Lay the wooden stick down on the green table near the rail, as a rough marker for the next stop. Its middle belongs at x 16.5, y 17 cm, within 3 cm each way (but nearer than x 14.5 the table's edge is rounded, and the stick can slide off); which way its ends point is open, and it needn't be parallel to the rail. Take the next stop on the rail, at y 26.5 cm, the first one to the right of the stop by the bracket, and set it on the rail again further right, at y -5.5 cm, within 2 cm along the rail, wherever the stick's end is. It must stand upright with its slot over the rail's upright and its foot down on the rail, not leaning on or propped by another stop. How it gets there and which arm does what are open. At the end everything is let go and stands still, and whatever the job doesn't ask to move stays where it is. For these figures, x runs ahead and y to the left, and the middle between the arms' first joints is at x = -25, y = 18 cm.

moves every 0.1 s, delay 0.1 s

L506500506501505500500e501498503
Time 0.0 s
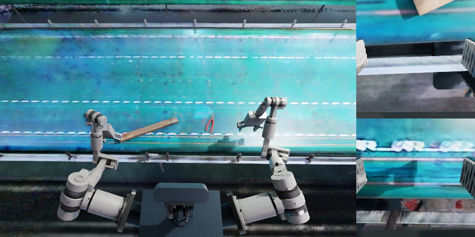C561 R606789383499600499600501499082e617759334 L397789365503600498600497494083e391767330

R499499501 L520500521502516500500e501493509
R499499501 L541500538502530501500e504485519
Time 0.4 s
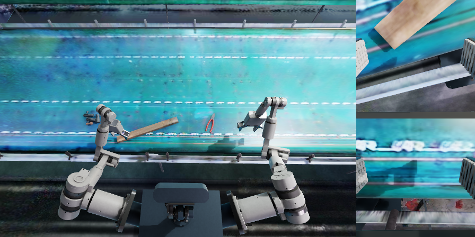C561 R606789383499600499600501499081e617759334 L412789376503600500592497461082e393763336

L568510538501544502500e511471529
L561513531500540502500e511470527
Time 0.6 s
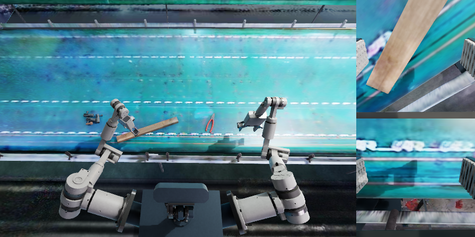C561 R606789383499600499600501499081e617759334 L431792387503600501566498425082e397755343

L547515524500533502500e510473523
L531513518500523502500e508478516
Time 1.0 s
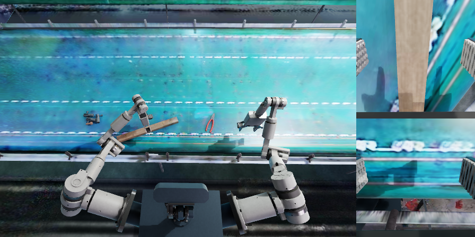C561 R606789383499600500600501499081e617759334 L448796394501600500534500406082e401747350

L498502501
L497502501
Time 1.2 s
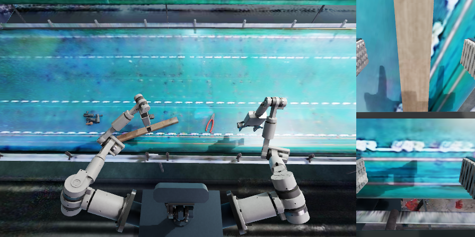C561 R606789383499600500600501499081e617759334 L448796395501600500533500406082e401746351

L496502500
L496501500
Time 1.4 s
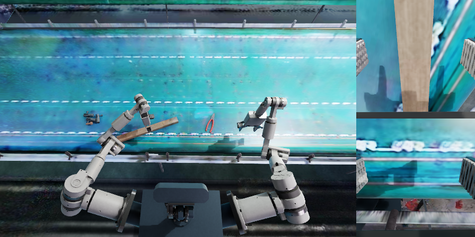C561 R606789383499600500600501499081e617759334 L448796395501600500533500406082e401746351

L498501500
hold
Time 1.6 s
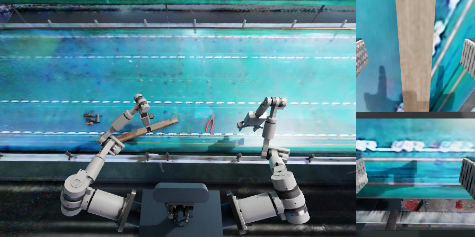C561 R606789383499600500600501499081e617759334 L447797395501600500534500406082e401746351

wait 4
L500504500500500500494
L500508500500499500494
L500510499500499500488
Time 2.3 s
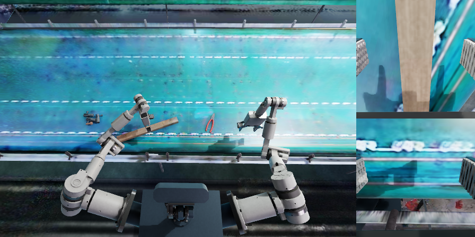C561 R606789383499600500600501499081e617759334 L447797395501600500534499406079e400746350

L500510499500500500490
L500510499500500500494
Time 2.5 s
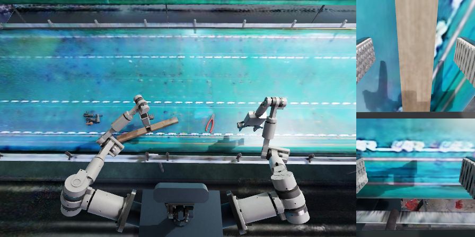C561 R606789383499600500600501499081e617759334 L447800395501600500534500406068e400747350

L500510499
L500511499
